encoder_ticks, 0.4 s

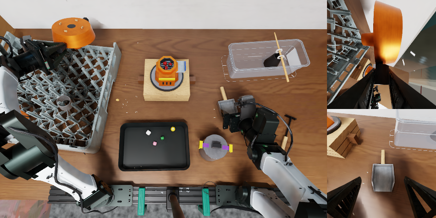R joints -2 70 17 14 -12 -9, 313 -236 69, 77 16 -62, 20 -98 0, 89. L joints 33 114 96 -34 66 -49, 474 384 240, 71 -62 -33, 35 -10 93, 24. Camera 64 35 789, 33 1 -94, 1 -100 0
2028,2848,2243,2207,1916,1943,89,2427,3348,3144,1657,2804,1488,24

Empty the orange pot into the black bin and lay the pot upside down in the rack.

2028,2848,2243,2207,1916,1943,90,2432,3384,3136,1709,2759,1431,0
